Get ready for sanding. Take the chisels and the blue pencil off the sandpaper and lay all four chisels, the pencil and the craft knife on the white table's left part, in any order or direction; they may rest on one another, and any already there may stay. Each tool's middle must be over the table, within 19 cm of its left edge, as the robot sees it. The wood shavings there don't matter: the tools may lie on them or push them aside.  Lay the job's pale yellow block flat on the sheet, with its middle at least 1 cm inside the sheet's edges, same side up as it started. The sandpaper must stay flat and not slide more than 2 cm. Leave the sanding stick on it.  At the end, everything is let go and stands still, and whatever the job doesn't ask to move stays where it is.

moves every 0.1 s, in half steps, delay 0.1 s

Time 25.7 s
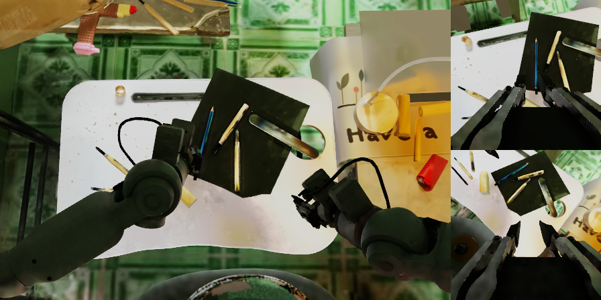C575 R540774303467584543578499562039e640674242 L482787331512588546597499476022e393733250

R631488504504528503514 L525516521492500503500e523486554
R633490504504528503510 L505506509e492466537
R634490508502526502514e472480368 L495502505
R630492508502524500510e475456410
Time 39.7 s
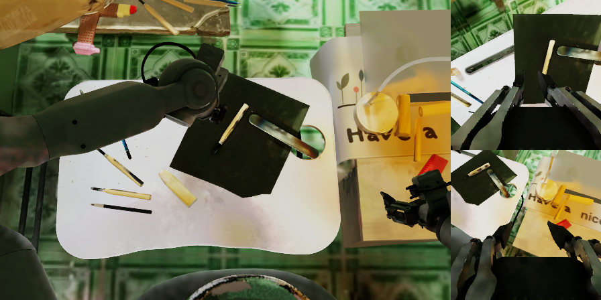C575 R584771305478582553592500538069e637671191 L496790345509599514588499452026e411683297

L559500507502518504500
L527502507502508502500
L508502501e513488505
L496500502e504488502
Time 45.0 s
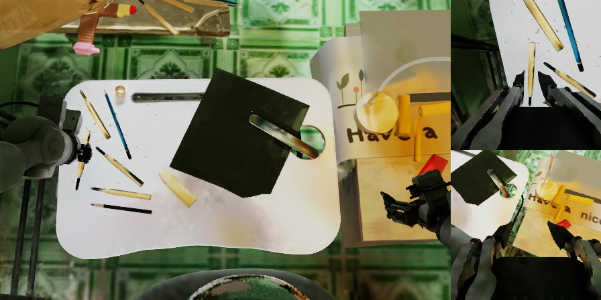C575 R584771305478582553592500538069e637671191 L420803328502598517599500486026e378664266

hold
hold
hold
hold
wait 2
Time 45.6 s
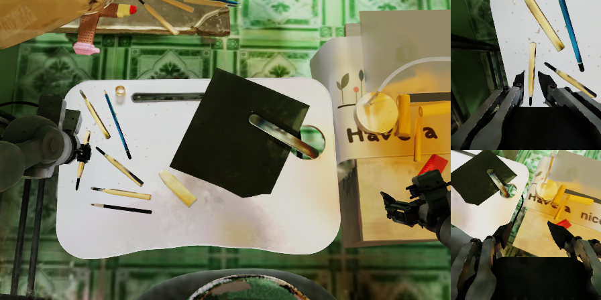C575 R584771305478582553592500538069e637671191 L419803328502599517599500486026e377662266

hold
L502468500
L502436500500496500500
L543424489500478500500
L583430472500460500500
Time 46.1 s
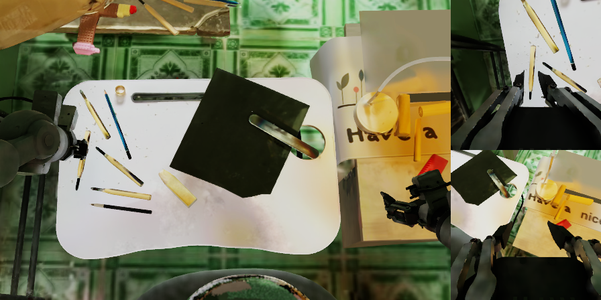C575 R584771305478582553592500538069e637671191 L420796328501599517600501492026e377660264

L622456457500452498509
L631480450500446498509
L632500442498446498516e536556566
L628504446498446498512e536584566
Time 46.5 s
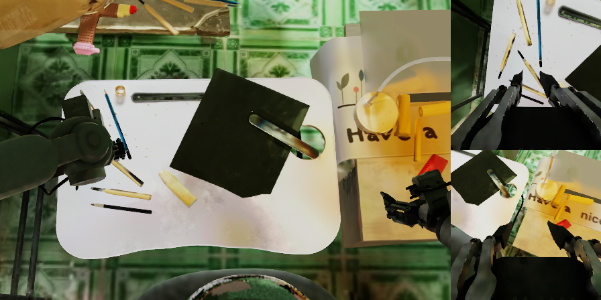C575 R584771305478582553592500538069e637671191 L441788322494598517595501530034e383660272

L630506446498448496510
L631504450500452498505
L608504457498466498500
L587502467498480496500
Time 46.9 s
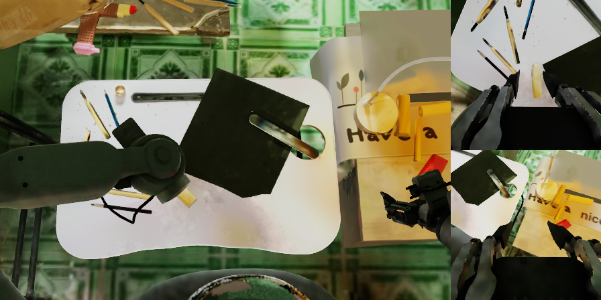C575 R584771305478582553592500538069e637671191 L468789311488598513576501565045e392678285

L541500487500490498500e520546512
L513502494e502530498
L500502496
hold
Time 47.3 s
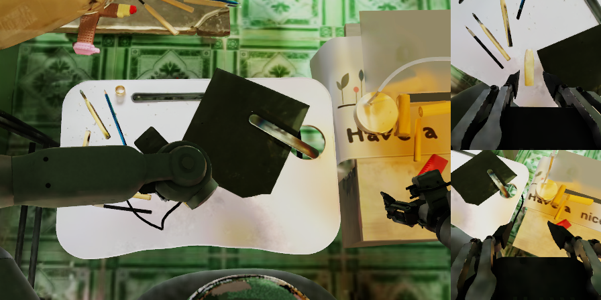C575 R584771305478582553592500538069e637671191 L473789310488599513573500568046e397685288

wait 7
L498524500
L496546500500504500500
L494558499e496564484
L496554498e495572478
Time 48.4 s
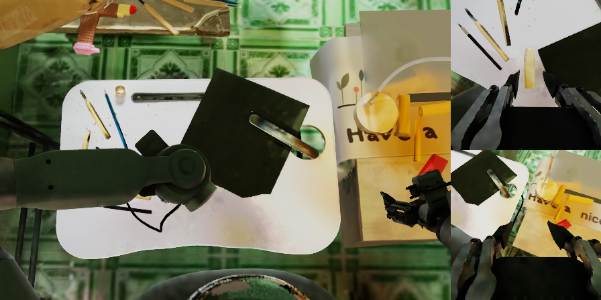C575 R584771305478582553592500538069e637671191 L472794310489598513575500566046e396688287

L498542496
L498528500
L500514504500500500460
L500506502500500500460e499516494
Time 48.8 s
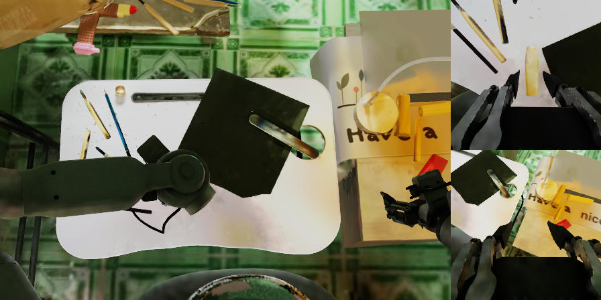C575 R584771305478582553592500538069e637671191 L472801309489599513575500567041e396697284

L500502502500500500464e499514494
L498502500500500500475
L498502500500500500475
L498502500500500500475
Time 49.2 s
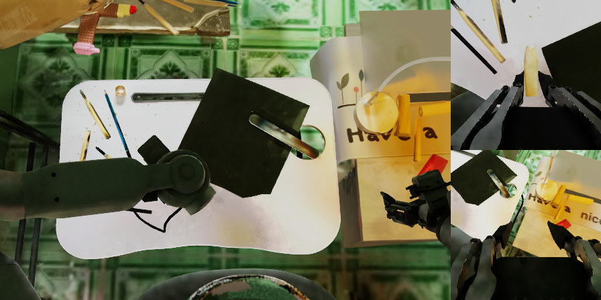C575 R584771305478582553592500538069e637671191 L472802310489599513575500566026e396698284

L498484500
L500466500
L514450512
L527446523e514496512
L523466519e511504509
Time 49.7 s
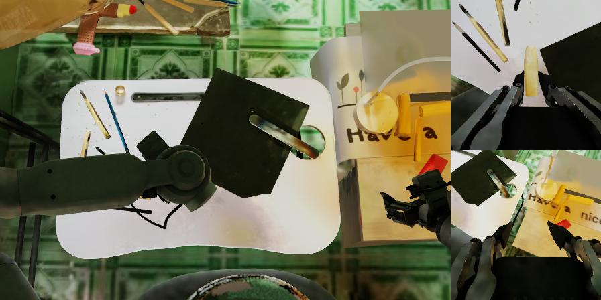C575 R584771305478582553592500538069e637671191 L473795310488599512575501566026e396696284

L509488509
hold
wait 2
L525498521
L551494542
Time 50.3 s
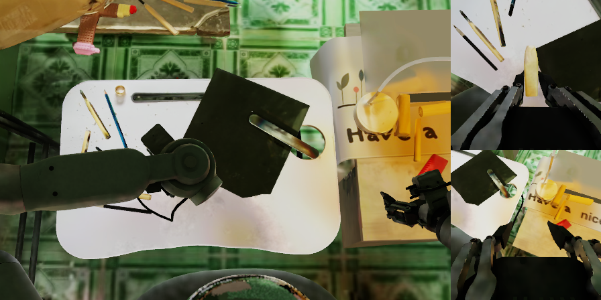C575 R584771305478582553592500538069e637671191 L475793312489599512575500566026e398697286

L576498565
L584506576
L564528561e574538527
L539546542e552548510
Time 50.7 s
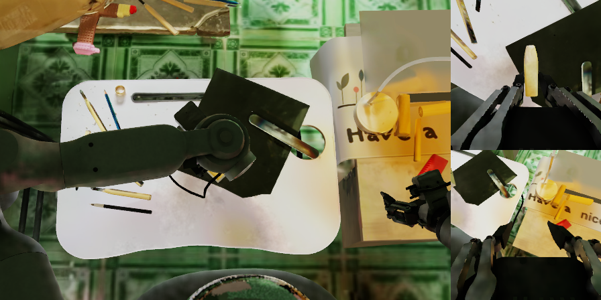C575 R584771305478582553592500538069e637671191 L492794325489599514576499565026e412700294

L514548514
L507532509
L500514504500498502515
L500506500500498502515
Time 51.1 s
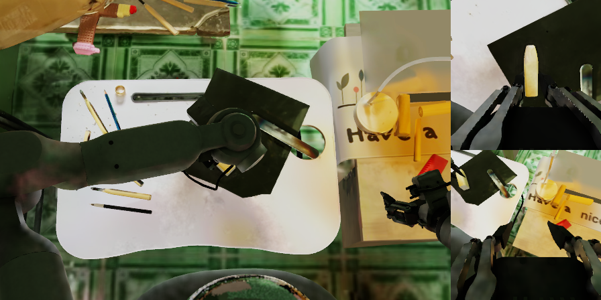C575 R584771305478582553592500538069e637671191 L494801327489599512575500566027e417705295

L500500502500500500513
L500500502500500500505
hold
hold
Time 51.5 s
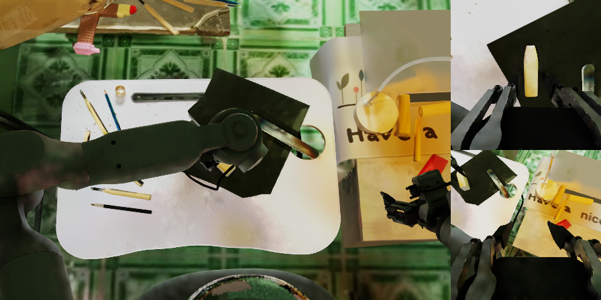C575 R584771305478582553592500538069e637671191 L494801327488599512574501567039e417705295

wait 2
L500476500
L500450500
L500418496502500498506
L497402488502500498506
L490404471502502500517
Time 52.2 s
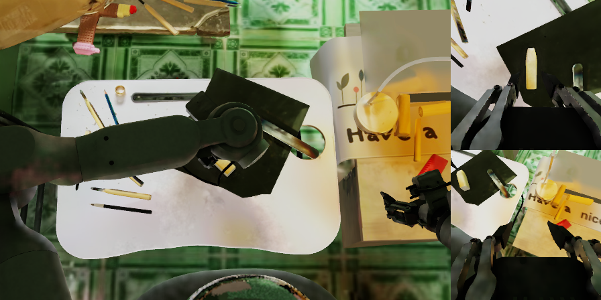C575 R584771305478582553592500538069e637671191 L493790326488599512574501567042e415700296

L485414456502502500514
L482440454500504500522
L483458462500504500516
L489482477500502500511
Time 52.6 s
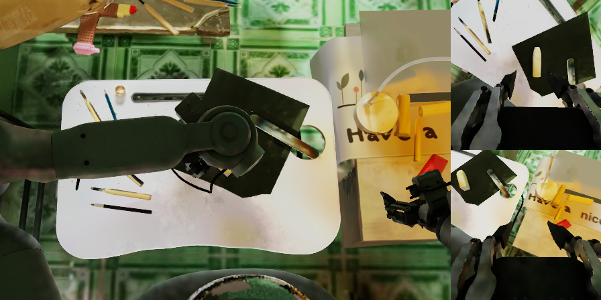C575 R584771305478582553592500538069e637671191 L490775319489599512574500567062e410689296

L497494492
L500500496
hold
hold
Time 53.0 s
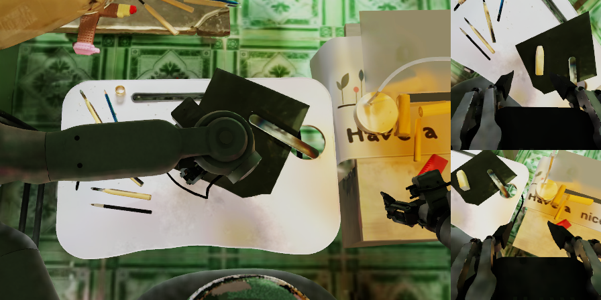C575 R584771305478582553592500538069e637671191 L489774317489599513575500567069e409686296

hold
hold
hold
hold
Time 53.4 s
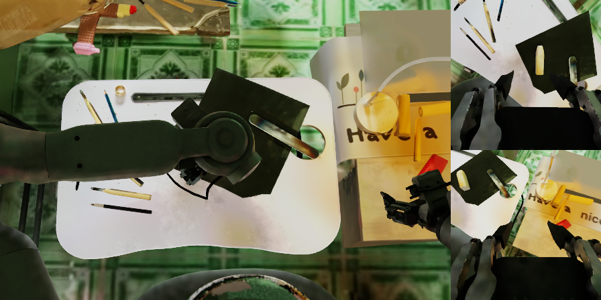C575 R584771305478582553592500538069e637671191 L489774317489599513575500567069e409686296

hold
hold
hold
hold
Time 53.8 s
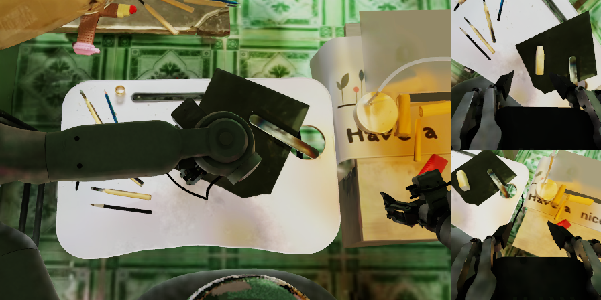C575 R584771305478582553592500538069e637671191 L489774317489599513575500566069e409686296

hold
hold
hold
hold
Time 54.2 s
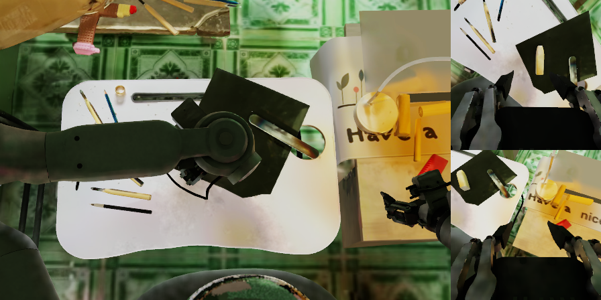C575 R584771305478582553592500538069e637671191 L489774317489599513575500566069e409686296

done
